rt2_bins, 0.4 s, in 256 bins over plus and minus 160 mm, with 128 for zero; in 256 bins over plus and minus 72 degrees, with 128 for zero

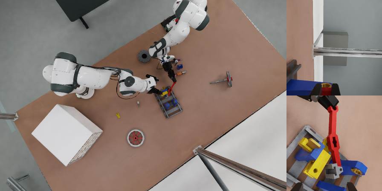R 393 -25 231, 32 48 -82, 77 38 52, 53. L 379 164 123, 99 -16 0, 0 4 100, 14. Camera 547 -258 1466, -16 9 -98, 56 83 -1

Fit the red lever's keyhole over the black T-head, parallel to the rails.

0 128 128 128 128 128 128 103 128 128 126 128 128 128 255
